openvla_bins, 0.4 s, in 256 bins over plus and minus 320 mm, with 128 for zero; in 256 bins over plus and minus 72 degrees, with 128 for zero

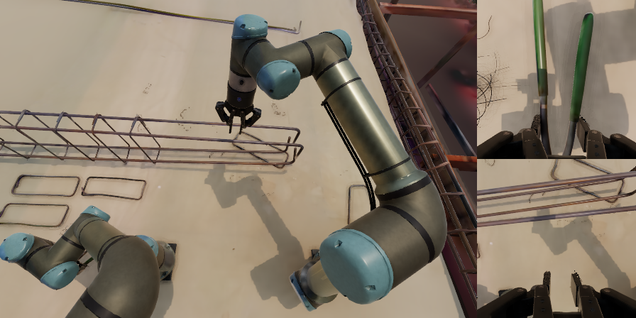R -8 -95 745, -11 60 80, 98 18 0, 28. L -606 394 898, -2 51 86, 73 59 -33, 47. Camera 1030, 1 -50 -86

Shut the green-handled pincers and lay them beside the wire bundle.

128 128 128 128 128 128 82 128 128 128 128 128 128 18
